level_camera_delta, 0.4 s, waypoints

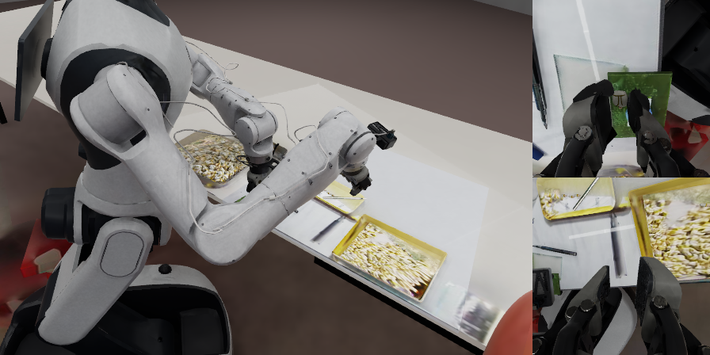R 222 647 911, 26 82 51, 61 27 -74, 23. L -10 828 1067, 6 100 -6, -70 0 -71, 12. Camera 858, 0 57 82, 100 0 0

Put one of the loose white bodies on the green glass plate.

R500500500500500500501 L499513499500500500513
